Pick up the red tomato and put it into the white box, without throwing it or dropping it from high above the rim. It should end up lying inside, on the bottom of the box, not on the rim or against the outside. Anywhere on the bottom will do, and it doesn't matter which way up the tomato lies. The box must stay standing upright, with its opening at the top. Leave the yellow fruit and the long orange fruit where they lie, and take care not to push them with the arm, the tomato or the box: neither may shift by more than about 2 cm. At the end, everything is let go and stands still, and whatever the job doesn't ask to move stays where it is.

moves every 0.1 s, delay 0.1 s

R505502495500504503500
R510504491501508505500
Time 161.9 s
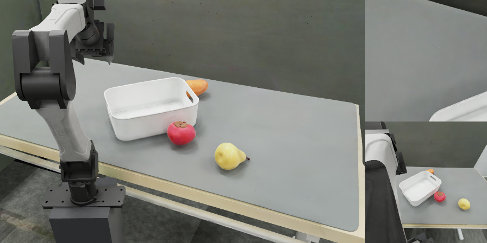C534 R435614498497566575600501503074

R518509483501516510500
R523517475500522515500
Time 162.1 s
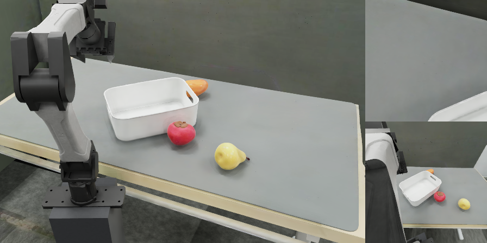C534 R437613497499564577600503499074

R527525469498529521500
R529526467498533524500
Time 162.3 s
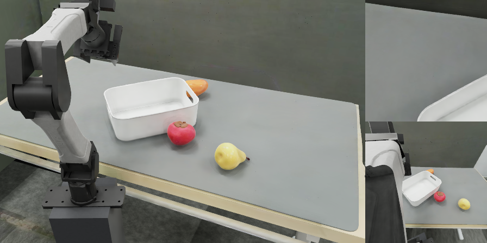C534 R441613493504562578599510486074

R530524466499535527500
R529523465500536528500
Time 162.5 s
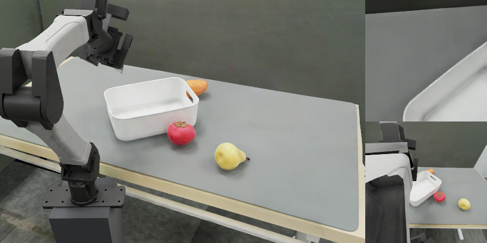C534 R447615488512561578593521469074

R528524464500536529500
R526523464500535530500
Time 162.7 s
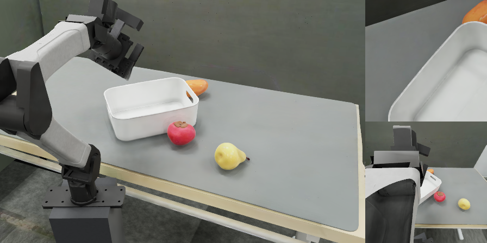C534 R454616483521562576581533452074

R526521465500535530500
R525520467501534530500
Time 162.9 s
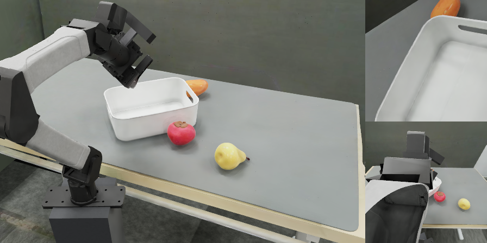C534 R460617476528564572565543437074

R525518468502534530500
R525518468503534530500
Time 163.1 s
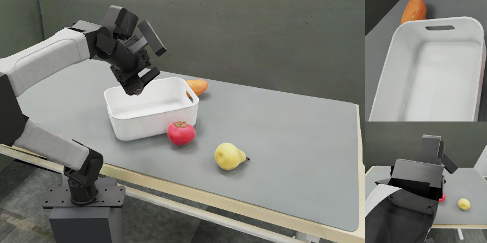C534 R466618470534566567544551426074

R526516470504533530500
R526514472505533530500
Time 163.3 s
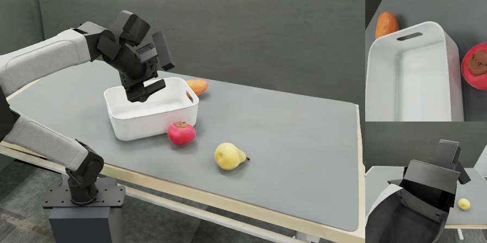C534 R472619464538570560521557421074

R528514475505533529500
R531510478506533527500
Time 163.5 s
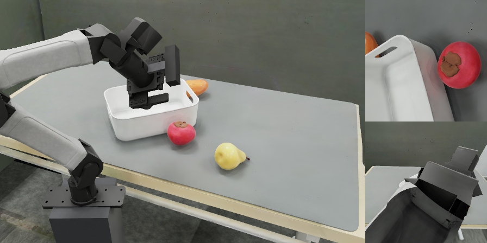C534 R477621458539575554497560420074

R531513486506531524500
R527517493506528521500
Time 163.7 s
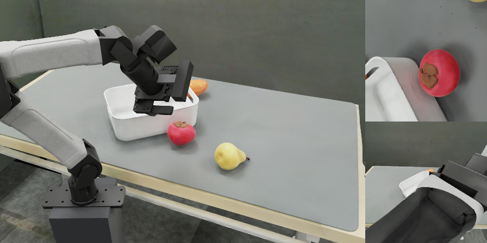C534 R483624455538579548474559423074

R521523502505520516500
R518527508503515512500
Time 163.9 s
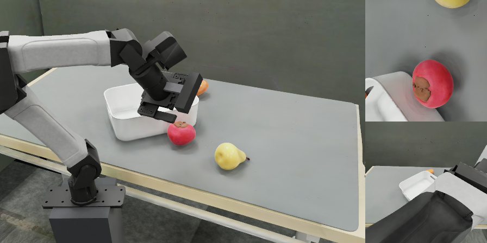C534 R487626454537581545459558429074

R509529507501509510500
R501531503499506510500
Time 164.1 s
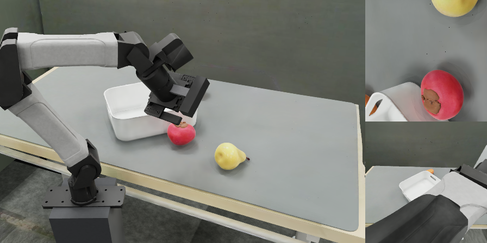C534 R492627456539580545454560434074

R496526500498504508500
R495521499498503507500
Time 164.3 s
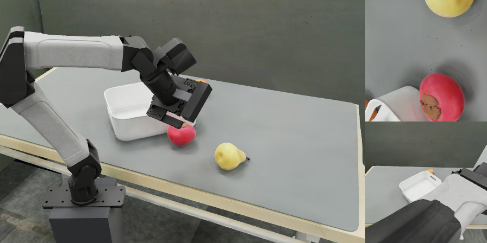C534 R493629456538581545451559436074

R495519498497502506500
R495518498497501506500
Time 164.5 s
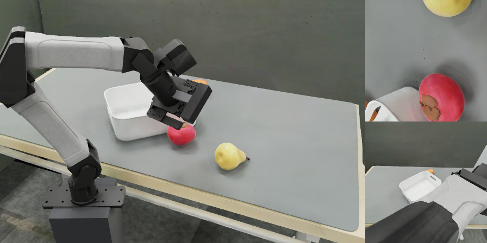C534 R493630457538581545450559437074

R495518498497501506500
R495517497497501505500
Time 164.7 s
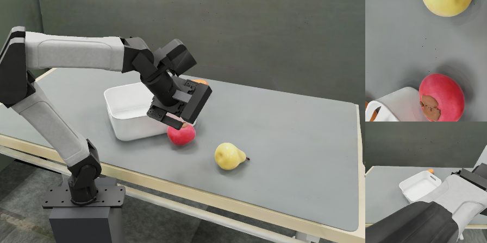C534 R493630457538581545449558437074

R495514498498501504500
R497508498
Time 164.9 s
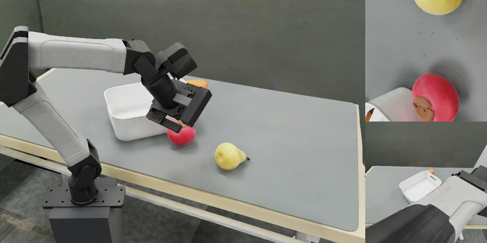C534 R492633456536583543448556436074

R499504499
hold
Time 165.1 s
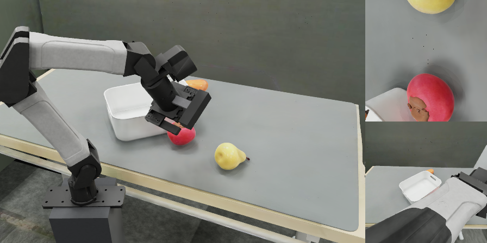C534 R491634456535583543447555436074

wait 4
R501509506
R501519512
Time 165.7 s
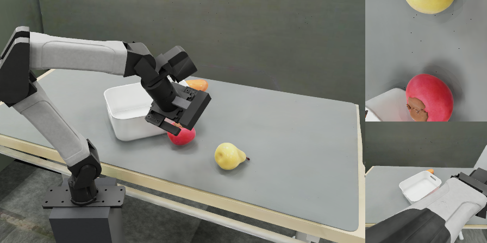C534 R492634456535583543447555436074

R500530517
R501536518499501503500
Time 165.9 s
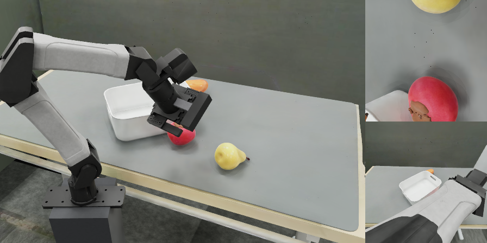C534 R492638459536582544449557436074

R501527512499502503500
R504526510499502503500
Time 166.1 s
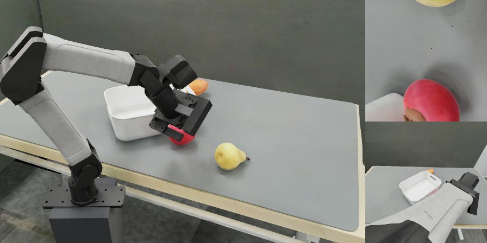C534 R493644462535583544448556435074

R508522511
R508524511
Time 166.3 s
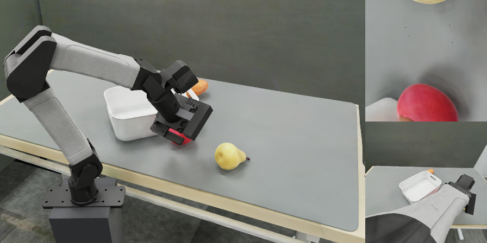C534 R494647464535583544448556436074

R503517506
R503513505
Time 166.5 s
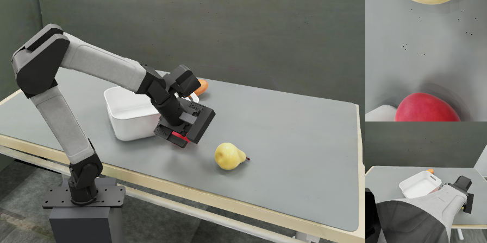C534 R495652466534583543447555436074

R504511506
R504512507
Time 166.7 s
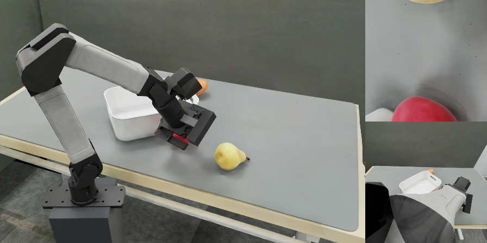C534 R496653467535583544447556436074

R502512505
R502509504
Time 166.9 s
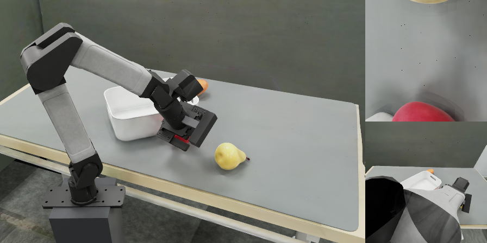C534 R497655468534583543447555436074

R502508504
R502508504
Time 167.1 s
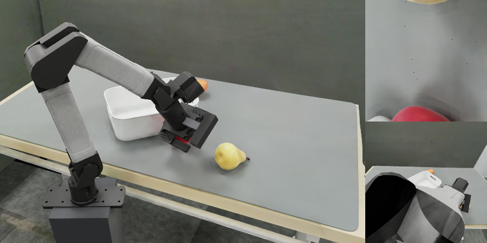C534 R497657468534583543447555436074

R502508504
R501507503
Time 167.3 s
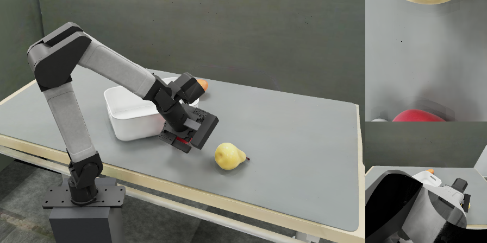C534 R498658469534583543447555436074

R500504502
R499502501
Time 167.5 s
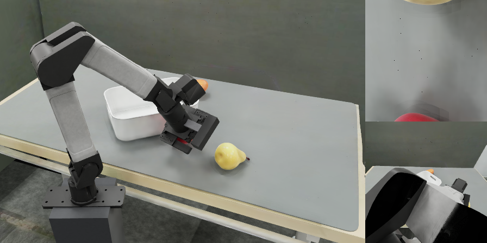C534 R498659469534583543447555436074

hold
hold
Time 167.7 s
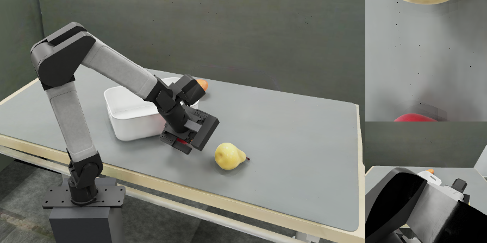C534 R498659469534583543446555436074

R499501501499500500460
R499501501499500500460
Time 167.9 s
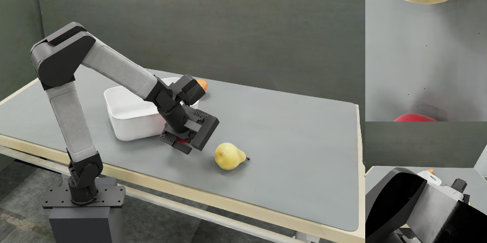C534 R498659470534583543446555436071

R500501500500500500460
R500501500500500500460
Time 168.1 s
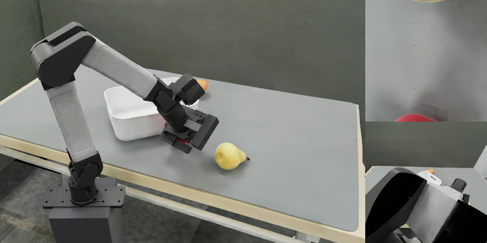C534 R498659470534583543446555436067

R500501499500500500460
R500501500500500500460
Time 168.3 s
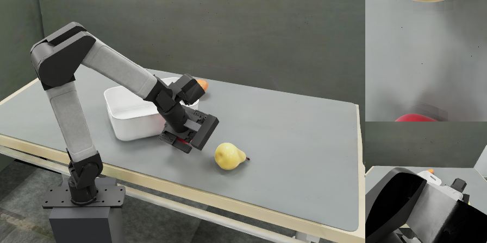C534 R498659470534583543446555436066

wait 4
R500494497
R501488494499499500490
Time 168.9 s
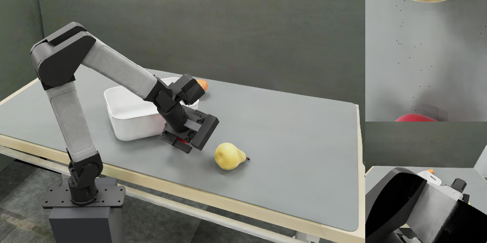C534 R498659470535583543447555436066

R502475490499494498490
R505462488498488496490
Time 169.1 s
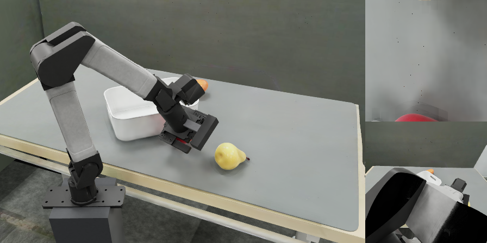C534 R497659469532585542445553435066

R512448490499479490490
R517435496502471484490
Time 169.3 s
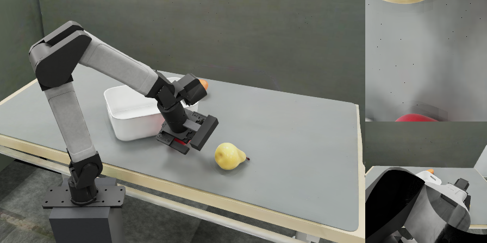C534 R495657465527588539446547430066

R517429501503465481490
R513431502502462481490
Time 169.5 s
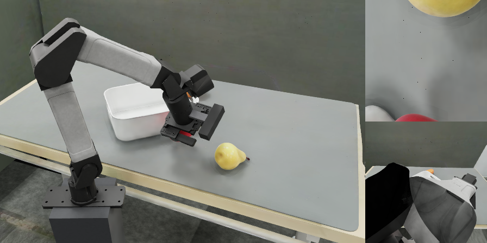C534 R497649463524588541457548423066

R511436511501460482490
R510442518501460483490
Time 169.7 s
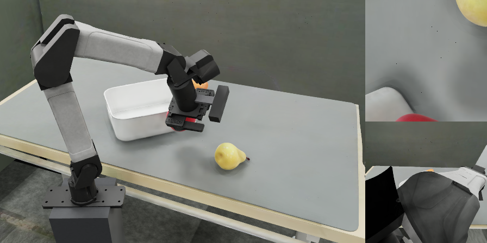C534 R498640463522587544474549417066

R507454530500461484490
R503461539500461484490
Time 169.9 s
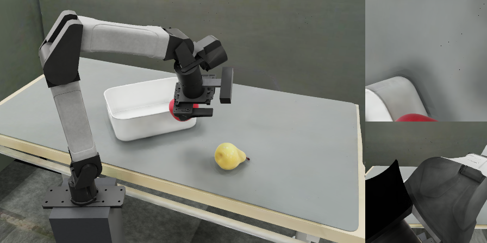C534 R500633465518587547492548413066

R499471546500462485490
R498478547500463486490
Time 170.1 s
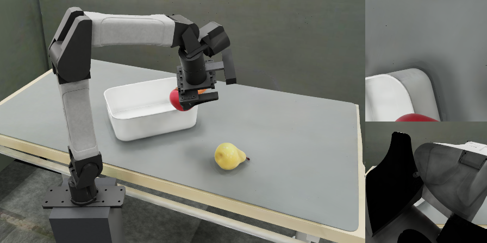C534 R500629472514587548512547412066

R495484546500464487490
R492487545499464487490
